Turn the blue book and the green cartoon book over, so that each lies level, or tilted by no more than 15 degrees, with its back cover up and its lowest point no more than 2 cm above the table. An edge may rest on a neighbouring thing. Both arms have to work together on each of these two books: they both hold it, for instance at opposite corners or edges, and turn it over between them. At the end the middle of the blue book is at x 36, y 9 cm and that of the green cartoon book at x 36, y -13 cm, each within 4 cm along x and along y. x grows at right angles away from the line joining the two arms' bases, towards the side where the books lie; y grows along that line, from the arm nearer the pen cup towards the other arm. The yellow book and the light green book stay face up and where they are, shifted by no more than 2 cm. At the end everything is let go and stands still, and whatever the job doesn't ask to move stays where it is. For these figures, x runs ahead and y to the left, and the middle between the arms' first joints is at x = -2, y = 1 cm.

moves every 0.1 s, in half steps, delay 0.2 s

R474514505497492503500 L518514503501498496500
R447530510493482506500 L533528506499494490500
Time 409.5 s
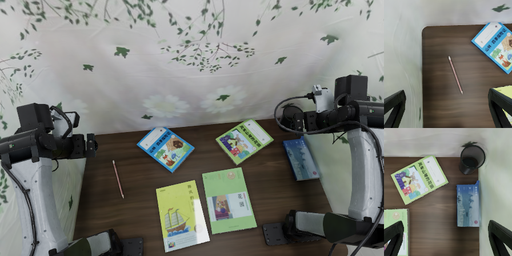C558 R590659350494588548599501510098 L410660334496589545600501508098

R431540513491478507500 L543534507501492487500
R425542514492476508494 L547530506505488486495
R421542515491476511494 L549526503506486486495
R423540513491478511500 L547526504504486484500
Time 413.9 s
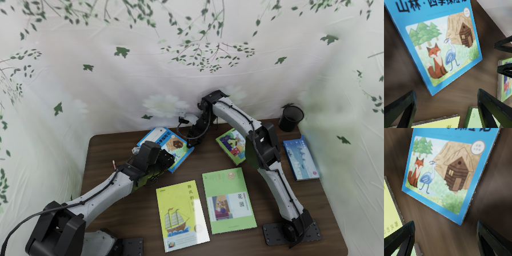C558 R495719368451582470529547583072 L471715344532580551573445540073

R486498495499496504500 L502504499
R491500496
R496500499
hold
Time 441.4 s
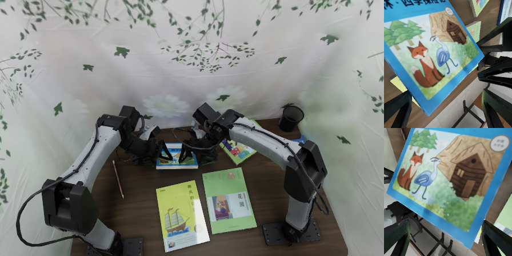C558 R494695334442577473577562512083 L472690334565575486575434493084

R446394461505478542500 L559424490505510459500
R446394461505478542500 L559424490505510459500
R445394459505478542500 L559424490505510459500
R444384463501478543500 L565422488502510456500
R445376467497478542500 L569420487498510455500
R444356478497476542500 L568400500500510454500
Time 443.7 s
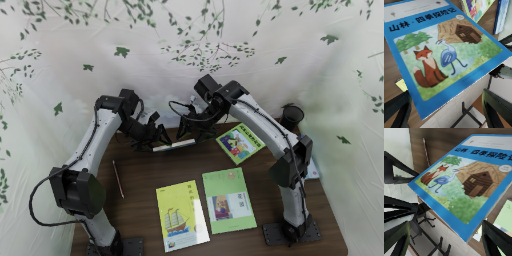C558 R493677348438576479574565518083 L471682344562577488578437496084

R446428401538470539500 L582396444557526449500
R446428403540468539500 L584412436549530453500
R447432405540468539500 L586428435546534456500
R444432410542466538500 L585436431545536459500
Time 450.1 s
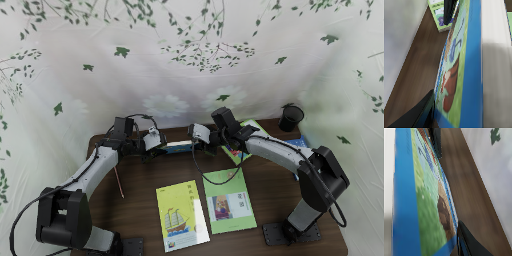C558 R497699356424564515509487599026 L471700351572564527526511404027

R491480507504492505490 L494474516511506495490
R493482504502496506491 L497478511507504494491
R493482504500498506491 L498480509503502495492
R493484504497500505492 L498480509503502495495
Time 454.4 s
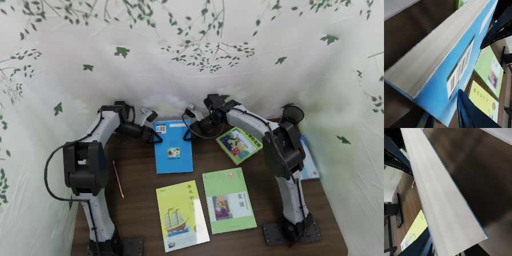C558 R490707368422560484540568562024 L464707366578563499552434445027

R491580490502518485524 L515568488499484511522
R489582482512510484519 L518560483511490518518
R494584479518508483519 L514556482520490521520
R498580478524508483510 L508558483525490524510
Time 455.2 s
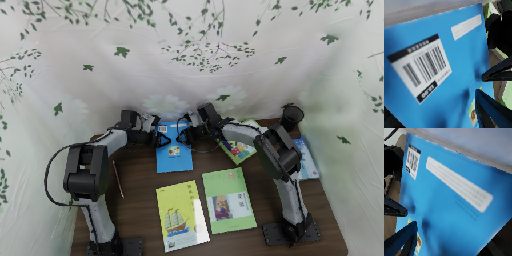C558 R485722375425565513559556559068 L468722373574563524566441453069

R534526489493526458506 L466524491490472546506
R534508503496528464500 L455520496490470548505
R541506505498524469500 L449512504497474542500
R545502506500520477500 L445506505500480537500
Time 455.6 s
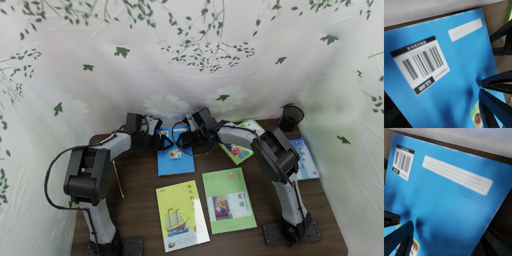C558 R487727373438576518573548548076 L468725371562574527578447466077

R541490499502510485500 L449494502504488528500
R540478493503502489500 L454480498506496523500
R535452484505496495500 L461456492511502516500
R533430478505492503500 L460438490513504511500
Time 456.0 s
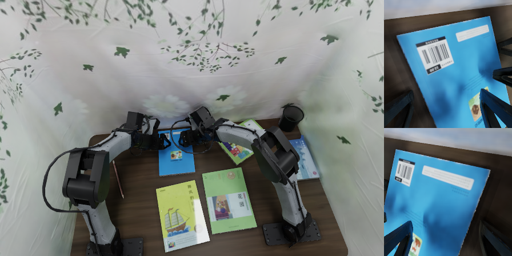C558 R491727374447582522582543538077 L464725370553580528585452477078

R530444481505492503500 L465452495513506511500
R525472479501492498500 L475474501514508513500
R522508473496492493500 L479500499510508514500
R521520471495490491500 L478510494509508516500
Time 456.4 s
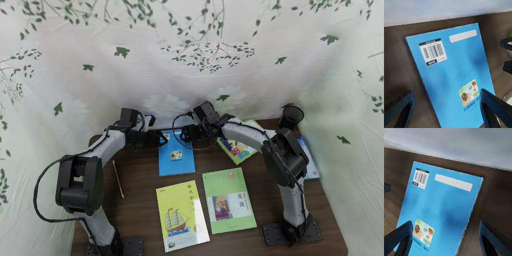C558 R492716375444579526581544539077 L462717369554579529584451479078

R518518474496490493500 L478512494509508516500
R518518474496490493500 L476512494509506516500
R516512481498492494500 L478512494507506517500
R509502489503492497500 L481512493504504515500
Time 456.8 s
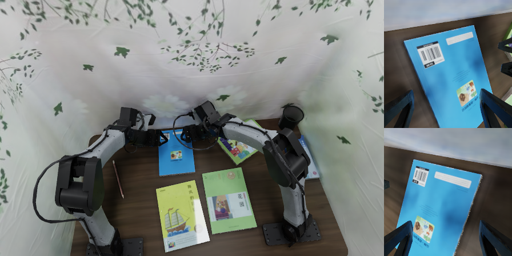C558 R493717373445580524581544538077 L462716370554578530584451477078

R505494496504496499500 L487514491501502510500
R502492499 L492514492500502506500
R502496501 L496510493
L499504496
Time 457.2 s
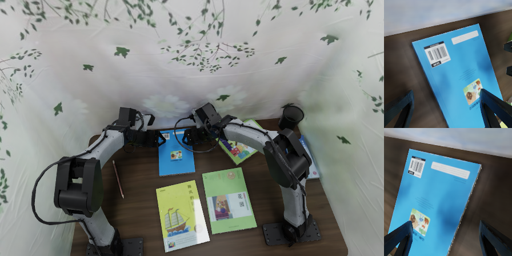C558 R495718371446581522581543541077 L460716369550581531586457473078

R502504501 L500500500
hold
hold
hold
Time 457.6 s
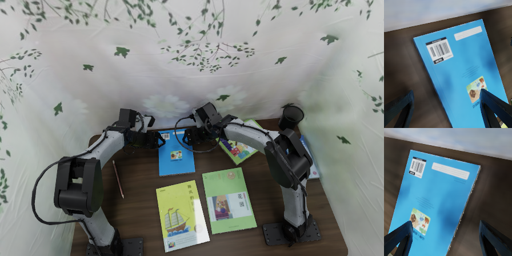C558 R495718371446581522581542541077 L459718369549581531587458473078

R518488491501512502500 L528484496503510497500
R537474484503524503500 L556472493507524496500
R539468485504526505500 L564466493509526495500
R545464490506534507495 L586460497514534492500
R555478487504538505495 L598460502518538491500
R558494486499536502500 L592464502516536491500
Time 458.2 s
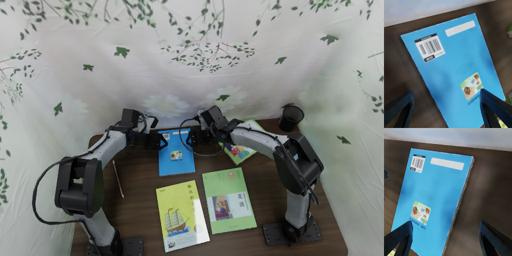C558 R500714368445579527582544537076 L463717367551581528585458467078

R561496487501538504500 L596472503516538491500
R565494488501542504500 L599480504514538492500
R561496487501538504500 L592492504511536493500
R561494489504540505495 L596504503509538493500
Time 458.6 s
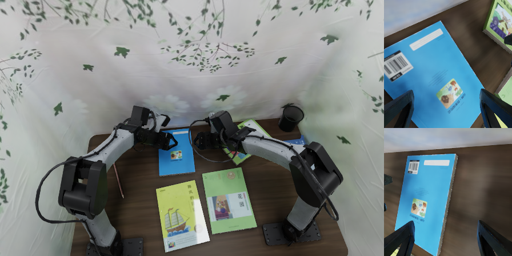C558 R508712363447577537585546525073 L475711366558578525577459450078

R565498486504542505495 L599508504509538493500
R561504487501540502500 L592508504509536493500
R563502489501540504495 L595508505509538493500
R565502488504542505495 L598508508509540493500
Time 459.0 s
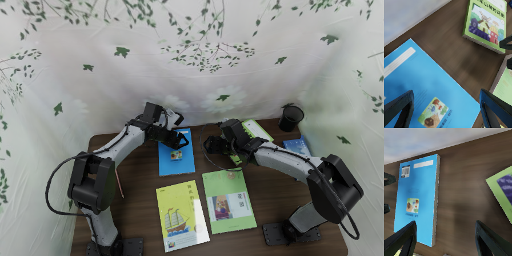C558 R517710359452574546587549512068 L487710367563575520566462435078

R561504487501538504500 L591510508509536493500
R563504489504540505500 L595514507509538493500
R567508488504542505500 L598516508509540493500
R565512488501540504500 L592518510509536493500
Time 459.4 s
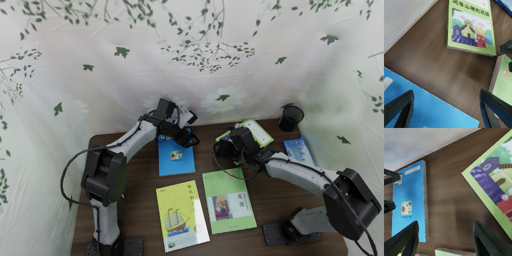C558 R526710355458572555586551499064 L499710369567573513554465423078

R566512490501542504495 L594524510509538493500
R564514491503540503495 L590526511509538493500
R561516489503538503500 L588526511509536493500
R545510496503530503500 L567526502505528495500
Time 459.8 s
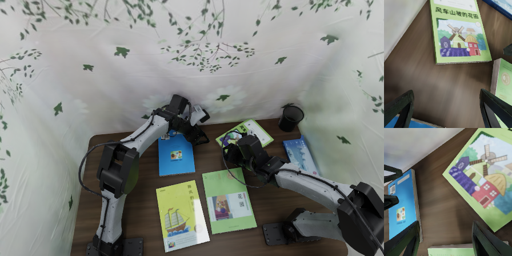C558 R535711351465570562583554487060 L511711372570572506540468414078

R535516501502528501495 L558528499505526495505
R532520502502526501495 L552530500505524495505
R531524500500524500500 L550534501502522493500
R527520499500522500500 L546538494501522496500
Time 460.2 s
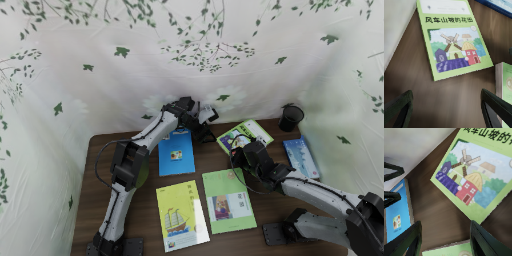C558 R541712349471568567580556478055 L518712375571571500529471409082

R521514501502520501500 L543536490499520496500
R519514501502518501500 L541532491501518496500
R516514500502516499500 L542530493500516494500
R516514500502514499500 L539532491499516496500
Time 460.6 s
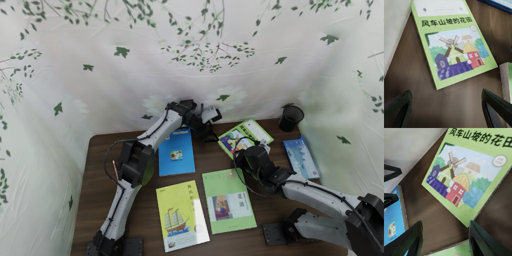C558 R544715348475568569577557472054 L521715376571570497522473406083

R514514498502514499500 L539534489497516497500
R512512499499512498500 L534532487497514497500
R508508500499510498500 L529528486497510497500
R504506501499508498500 L527524484497508497500
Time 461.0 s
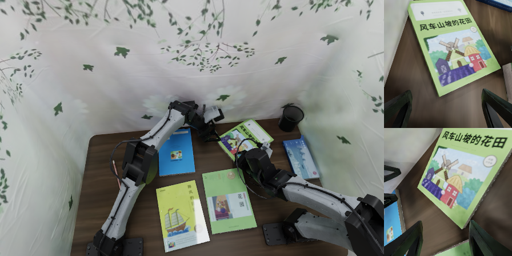C558 R546716348478567571575558469054 L524716377571570495518475405083

R504506501499506498500 L525522485495508497500
R504506501499506496500 L525524485495508497500
R502506501499506496500 L525522485497508497500
R502506499 L521522486495506497500
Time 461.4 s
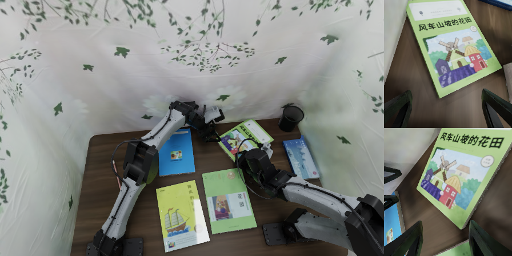C558 R546716348479567571574558468054 L524717377572570495517475405083

R502506501 L514516490
R502504501 L506506498
L501498504
L499496504
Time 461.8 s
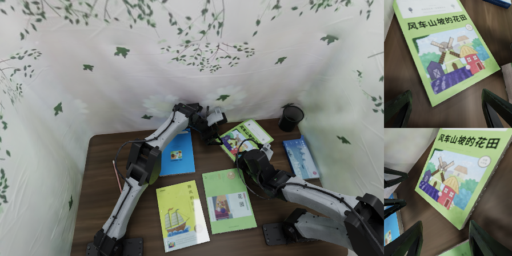C558 R547717348481567572574557466054 L527720375572569491514472405083

R497498503 L499498504
R497496503 L499498504
R497496503 L499498502
R497494503
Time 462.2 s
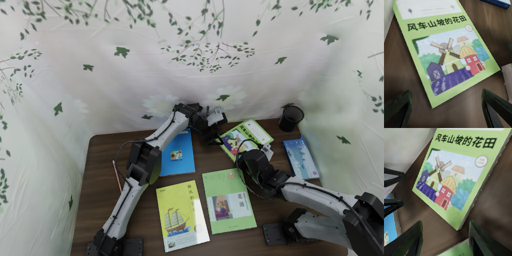C558 R547718348482568571575556465054 L527720375572568491513473405083

R497494503
R497494503
R497494503
R498496501
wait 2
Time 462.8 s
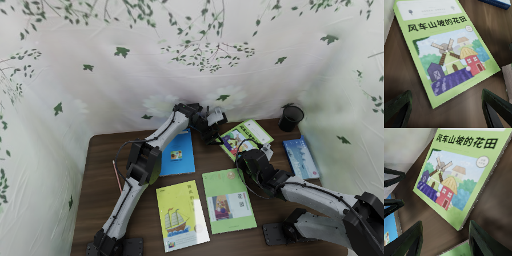C558 R547717348482568572575557465054 L527720375572568491513473405083

hold
R498520501 L502518499
R496538501501498502500 L506534498
R501546496 L503540495
R512564482492498494500 L496552486491498507500
R512560482492498494500 L497558488493498506500
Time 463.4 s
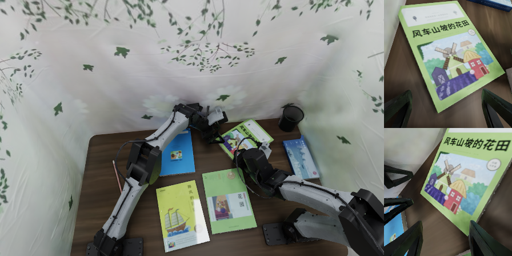C558 R545717350480564574573560467054 L528720377574567493513476404083

R510552485492498494500 L496556485491500507500
R512548484492498494500 L496550485491500507500
R510544485495498495500 L498548484493500506500
R510540485495498495500 L498544484493500506500
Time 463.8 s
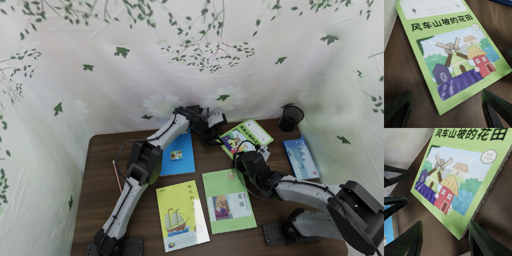C558 R545722350480565574573560467054 L528724377574567493513476404083

R512540482492498494500 L495546481489500507500
R512534482492498494500 L495544483490498509500
R512532482492498494500 L495542483490498509500
R511532480493498496500 L495546483490498509500
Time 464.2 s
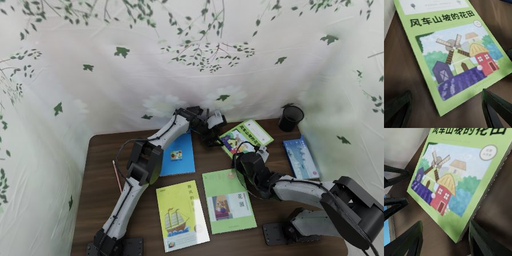C558 R545725351481565573573559467054 L528726377574567493513476404083

R511532480493498496500 L495548481491498511500
R511532480490496494500 L493552481491498511500
R509530481493496496500 L493548481491498511500
R510528483493496496500 L494542485492498508500
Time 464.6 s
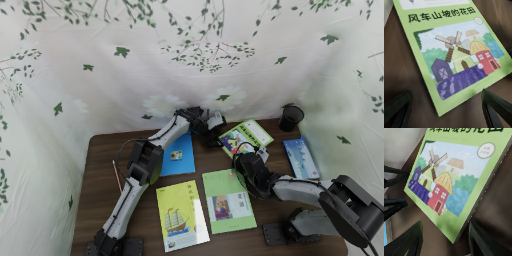C558 R545726350481566573574559466054 L528727376573568493514475404083

R510528483493498496500 L494540485492498508500
R512526482493498496500 L493540483492498508500
R512526484493498496500 L493540483490498509500
R509520487495498495500 L493540481490498509500
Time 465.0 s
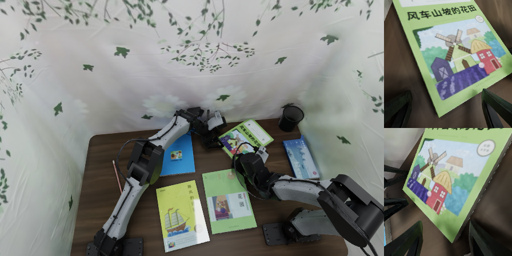C558 R545726350481566572574558466054 L528728376573568493514475404083

R507518488495498497500 L493538483490498509500
R508516490495498497500 L493538483490498509500
R508516490495498495500 L493538483490498509500
R506516490495498495500 L493538483490498509500
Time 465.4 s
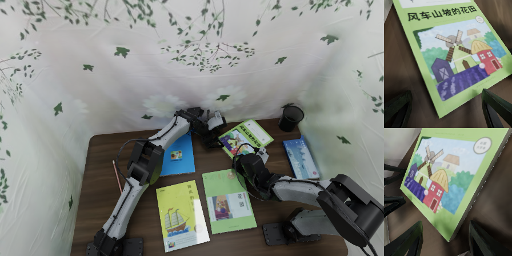C558 R545727349481566572574558466054 L528728376574567493514475404083

R506516490495498495500 L493538483490498509500
R506516490495498497500 L493538483490498509500
R506516490495500497500 L491538484490498509500
R501512498 L504536468490500509500
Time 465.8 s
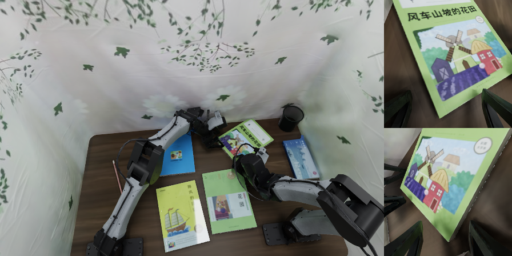C558 R545727349480566572574558467054 L528728376574567493514475404083

R496512507 L513534451488500508500
R491508513 L520534438486504508500
R484504517498498501500 L526536429482506509500
R481496520499498504500 L530532429481508505500
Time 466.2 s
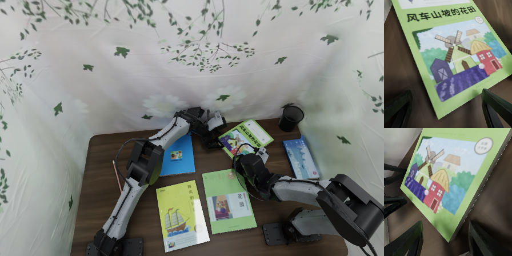C558 R545727350481566572574558467054 L529728375574567494513476404083

R476492519499496504500 L525530433480510503500
R473488522502496506500 L527528431480512501500
R462468535508496512500 L537516417479516498500
R453452546512494515500 L550504403477522492500
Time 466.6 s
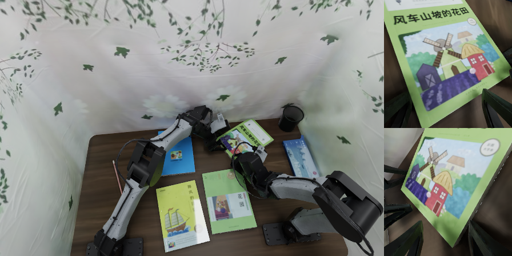C558 R544727351481566572575557467053 L531728372574567493513476404083

R453452542512494515500 L550506401477522492500
R500500500500500500500 L500500500500500500500
R500500500500500500500
R499496498 L504500493
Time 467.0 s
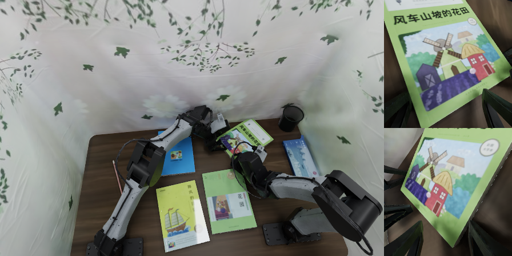C558 R544727352482566573575557466054 L531728373574567494514476404084

R499496498 L504500491
R499494498 L504500491
R498494499499498504500 L508504483492504502500
R494492500499498504500 L512510474485506504500
R488488501500496506500 L522510467485510500500
R483482505503496510500 L530512457486512495500
